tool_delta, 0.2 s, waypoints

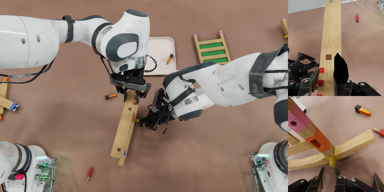R -30 1013 248, -76 63 -15, 19 43 89, 21. L -70 848 300, -10 87 -48, -97 1 23, 44. Camera 1034, -2 94 35, 100 2 0

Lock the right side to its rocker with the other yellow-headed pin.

R503501498500501500501 L500501500500500500460
